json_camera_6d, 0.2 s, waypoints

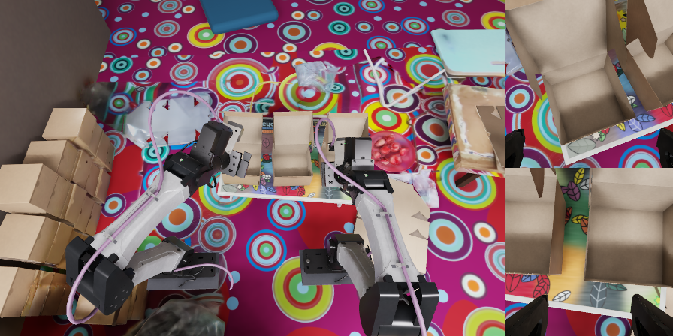R 244 8 852, -1 -10 99, 100 -8 0, 55. L -59 -41 814, 29 -21 93, 91 35 -20, 89. Camera 919, -2 -46 -89
{"right": {"position": [0.244, 0.008, 0.852], "rotation": [-0.076, -0.992, -0.105, 0.997, -0.076, 0.005], "gripper": 0.055}, "left": {"position": [-0.059, -0.041, 0.814], "rotation": [0.283, -0.914, -0.291, 0.915, 0.348, -0.204], "gripper": 0.089}}

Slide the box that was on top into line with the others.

{"right": {"position": [0.217, -0.035, 0.820], "rotation": [-0.026, -0.974, -0.226, 1.000, -0.025, -0.008], "gripper": 0.089}, "left": {"position": [-0.059, -0.041, 0.814], "rotation": [0.284, -0.914, -0.291, 0.915, 0.349, -0.203], "gripper": 0.090}}
